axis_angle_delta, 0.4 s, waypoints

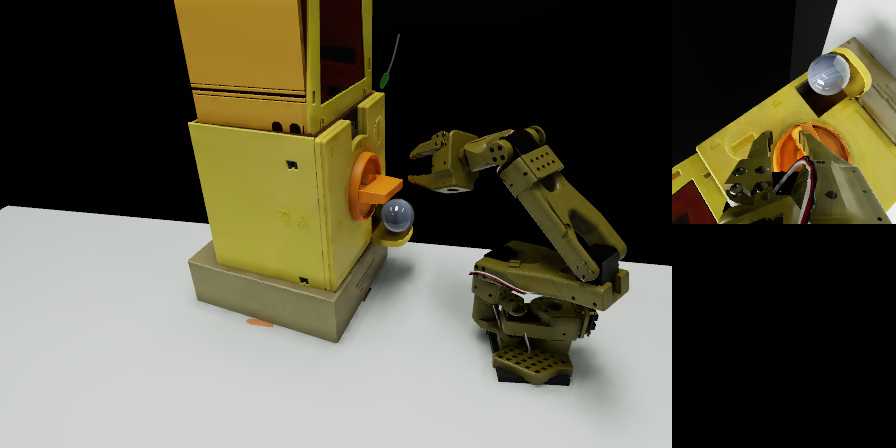R 117 -124 198, 60 -65 -45, 6 61 -79, 23. Camera 141 453 446, 13 -86 -50, -99 -12 -5

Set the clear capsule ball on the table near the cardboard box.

position: 0.0 -0.3 -5.2; rotation: 0.65 -0.57 -0.51 38.8; gripper: 5.7
